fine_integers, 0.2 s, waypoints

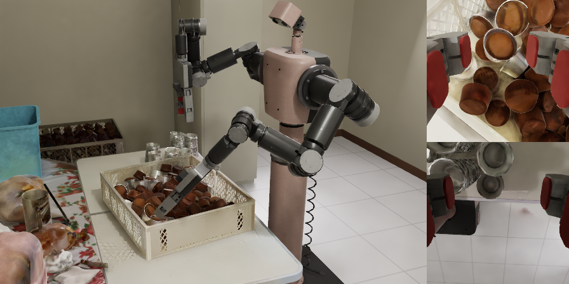R 332 -416 217, -2 1 -100, 1 -100 -1, 106. L 602 240 114, 41 -51 -76, -73 -68 6, 72. Camera 955 1675 886, -32 -88 -34, -94 34 0
33211,-41604,21715,-31311,-187,347,10600,60190,24040,11417,24598,-10404,8816,7181

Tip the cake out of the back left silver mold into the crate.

33217,-41594,21721,-31321,-190,353,10600,60324,24080,11230,24520,-10435,8712,7312
